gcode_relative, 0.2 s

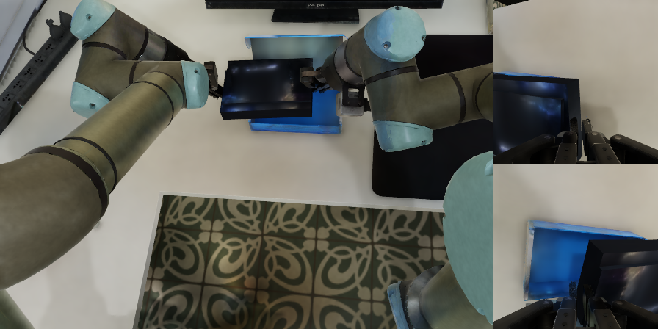R 493 -152 115, 42 24 -88, 20 92 34, 9. L 570 53 103, -11 -49 -86, 33 80 -50, 8. Camera 12 12 902, 42 3 -91, -27 -95 -16

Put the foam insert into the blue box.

T1 G91 G1 X-4.5 Y-11.1 Z-0.2 A-0.1 B0.2 C-0.3 S9.9
T2 G91 G1 X-4.4 Y-11.3 Z-0.2 A-0.1 B0.1 C-0.2 S8.1
